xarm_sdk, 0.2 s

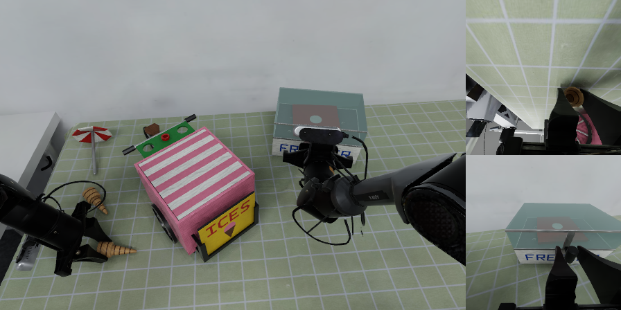R 500 -165 83, 93 -17 -33, -18 -98 1, 33. L 280 305 20, 2 -43 -90, 100 5 0, 31. Camera 17 9 606, 66 3 -75, 0 -100 -5
right.set_servo_cartesian([499.9, -165.4, 82.8, 179.1, -70.4, -9.7])
right.set_gripper_position(283)
left.set_servo_cartesian([280.3, 305.4, 19.8, -179.9, 25.4, 93.1])
left.set_gripper_position(263)

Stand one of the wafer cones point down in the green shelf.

right.set_gripper_position(287)
left.set_gripper_position(230)
